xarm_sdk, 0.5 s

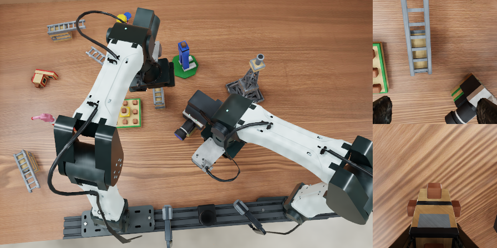R 180 -51 94, -1 -1 -100, 70 71 -2, 31. L 351 114 145, 3 -16 -99, 0 -99 16, 63. Camera -4 50 883, 31 -1 -95, -7 -100 -1
right.set_servo_cartesian([180.1, -50.7, 93.8, -178.9, 0.1, 135.4])
right.set_gripper_position(276)
left.set_servo_cartesian([350.9, 113.6, 144.9, 170.7, -1.9, 0.1])
left.set_gripper_position(570)

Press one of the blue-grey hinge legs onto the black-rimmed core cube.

right.set_servo_cartesian([180.4, -51.0, 95.9, -179.4, 0.1, 135.6])
right.set_gripper_position(138)
left.set_servo_cartesian([350.1, 120.5, 104.9, 179.3, -0.1, 2.5])
